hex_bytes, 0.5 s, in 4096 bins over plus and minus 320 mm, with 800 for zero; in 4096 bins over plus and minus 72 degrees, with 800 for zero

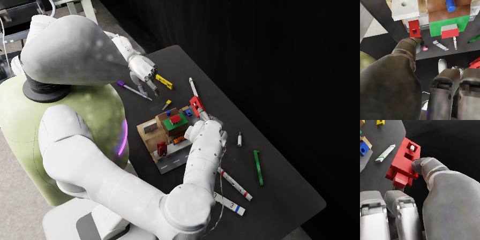R 89 797 641, -44 26 86, -54 -84 -2, 24, tips -41 -76 199, -38 -107 197, -20 -74 103, 1 -77 96, 20 -84 87. L -116 801 744, 36 89 -29, 83 -45 -34, 39, tips -48 69 201, -45 116 201, -20 74 102, 0 76 96, 18 82 86. Camera 1023, 0 80 60, 100 0 0

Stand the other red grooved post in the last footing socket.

7E17B77CF87D84177CFFF80080080080080080080080080080080080080080080080080080080080080091B800800800800800800800800800800800800800800800
